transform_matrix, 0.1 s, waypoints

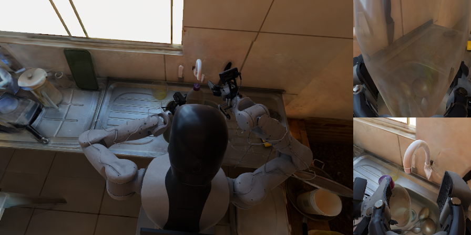R 444 -105 425, 84 52 -18, 53 -85 1, 69. L 447 -31 209, 61 -79 1, -79 -61 2, 100. Camera -122 36 1106, 47 2 -88, 9 -100 2
right matrix: 0.151 0.528 0.836 0.444 0.105 -0.849 0.518 -0.105 0.983 0.009 -0.184 0.425; gripper: 0.069
left matrix: 0.012 -0.792 0.611 0.447 0.016 -0.610 -0.792 -0.031 1.000 0.019 0.006 0.209; gripper: 0.100

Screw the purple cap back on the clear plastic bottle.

right matrix: 0.151 0.526 0.837 0.444 0.100 -0.851 0.516 -0.106 0.983 0.005 -0.181 0.429; gripper: 0.070
left matrix: 0.007 -0.836 0.549 0.451 -0.003 -0.549 -0.836 0.009 1.000 0.004 -0.006 0.206; gripper: 0.064
